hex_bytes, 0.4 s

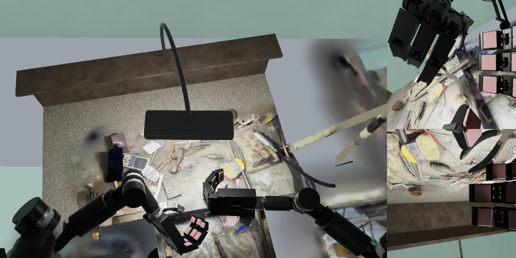R 101 1298 374, -47 88 2, -70 -39 60, 31, tips -26 91 161, -20 143 170, -40 141 125, -37 160 100. L -25 1315 273, 6 95 31, -88 -9 46, 48, tips -23 -99 156, -27 -145 160, -34 -168 137, -34 -185 109. Camera 1452, 0 90 43, 100 1 0

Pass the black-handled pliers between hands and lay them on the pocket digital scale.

88D8B583385C80A6B9BE48008008008008008008008008008008008007BD7768528008008009D0800800800800800800800800800800800800
